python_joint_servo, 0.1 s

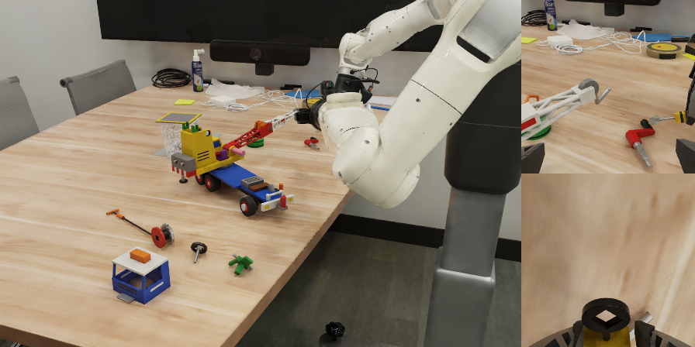R joints -10 -14 -22 -65 -108 -41 -50, 386 -453 62, 16 41 -90, -22 90 37, 21. L joints 58 -73 -18 -97 -38 16 11, 384 -236 153, 47 -84 -25, -87 -49 0, 70. Camera 47 1043 529, 33 -86 -38, -93 -36 -1
right.servo_j([-0.173, -0.242, -0.383, -1.138, -1.890, -0.707, -0.874])
right.gripper.move(0.021)
left.servo_j([1.011, -1.283, -0.307, -1.691, -0.659, 0.277, 0.193])
left.gripper.move(0.070)

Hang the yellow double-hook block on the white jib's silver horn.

right.servo_j([-0.182, -0.241, -0.338, -1.159, -1.630, -0.899, -0.676])
right.gripper.move(0.009)
left.servo_j([1.012, -1.284, -0.305, -1.688, -0.657, 0.278, 0.195])
